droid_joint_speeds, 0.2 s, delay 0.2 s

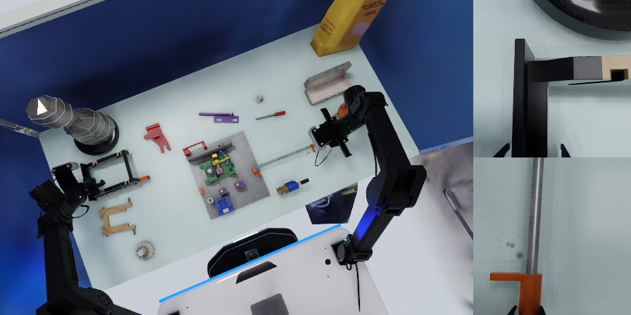R joints -21 126 98 -77 -25 -114, 359 -367 41, -8 47 -88, 100 1 -9, 13. L joints 17 128 97 -30 15 13, 526 402 24, 49 -12 -86, -6 -99 11, 30. Camera 284 -35 968, 14 -6 -99, -37 -93 0

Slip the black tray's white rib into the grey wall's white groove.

[0.00, 0.00, 0.00, 0.00, 0.00, 0.00, 1.00, 0.01, 0.00, 0.03, -0.02, 0.07, 0.02, 1.00]
